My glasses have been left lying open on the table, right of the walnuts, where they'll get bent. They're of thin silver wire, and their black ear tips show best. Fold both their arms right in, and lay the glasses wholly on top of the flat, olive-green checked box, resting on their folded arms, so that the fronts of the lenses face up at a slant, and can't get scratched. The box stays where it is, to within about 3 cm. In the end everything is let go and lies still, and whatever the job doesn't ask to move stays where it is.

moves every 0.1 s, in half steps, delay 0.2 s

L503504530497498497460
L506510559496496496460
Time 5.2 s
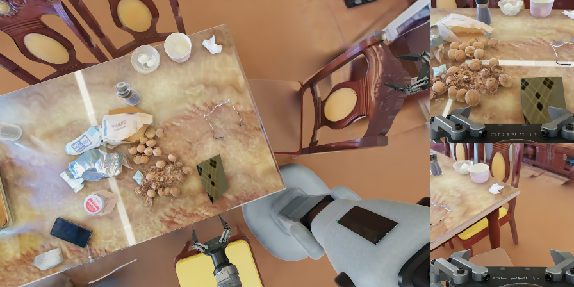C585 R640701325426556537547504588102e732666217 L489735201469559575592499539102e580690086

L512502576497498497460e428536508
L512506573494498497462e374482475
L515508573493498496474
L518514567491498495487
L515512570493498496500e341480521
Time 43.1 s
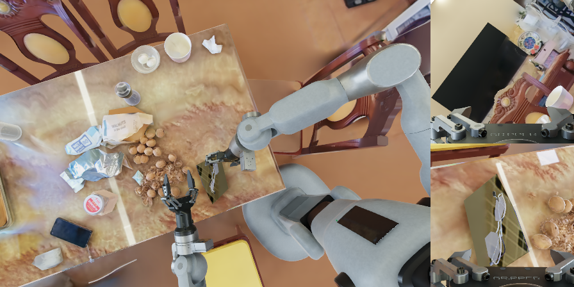C585 R503745247462587469408462505102e603642306 L470698246487500599558581508101e499645101

R500498497
hold
hold
hold
hold
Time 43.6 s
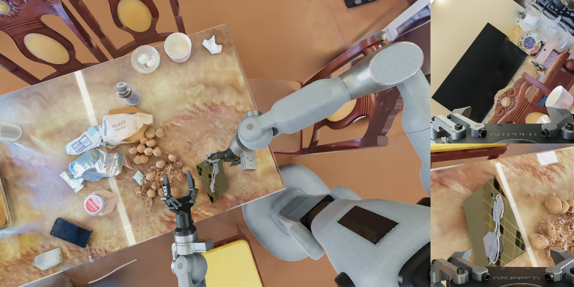C585 R503743247462587469408462505102e604642306 L470698246487500599558581508101e499645101

hold
hold
hold
hold
hold
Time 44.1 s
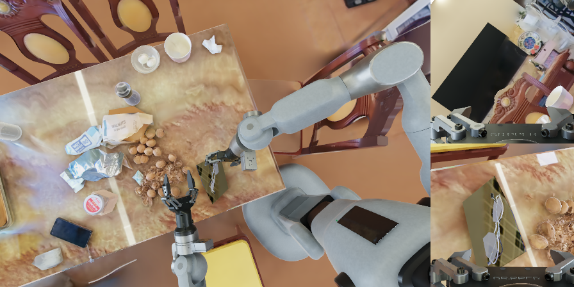C585 R503743247462587469408462505102e604642307 L470698246487500599558581508101e499645101

hold
hold
hold
hold
hold
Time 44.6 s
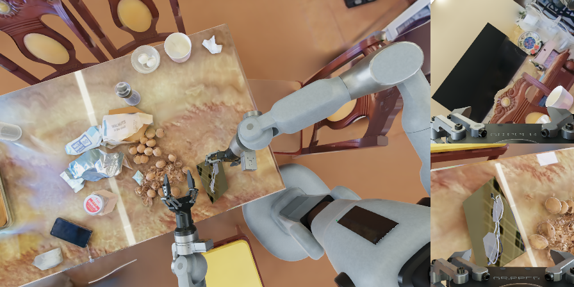C585 R503743247462587469408462505102e604642307 L470698246487500599558581508101e499645101

done
